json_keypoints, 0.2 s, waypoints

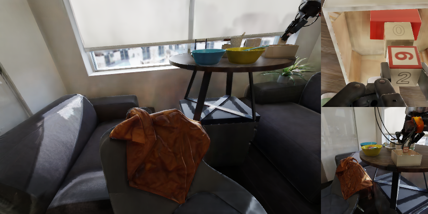R 529 -488 97, 38 26 -89, -56 83 1, 30. Camera 178 525 147, 77 -42 -48, -51 -86 -6
{"arm": {"points": [483.9, -519.5, 203.9, 543.3, -508.4, 97.3, 515.5, -467.4, 97.6]}}

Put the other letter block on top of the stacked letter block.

{"arm": {"points": [485.1, -520.7, 196.8, 536.7, -497.2, 90.5, 525.5, -480.6, 90.6]}}
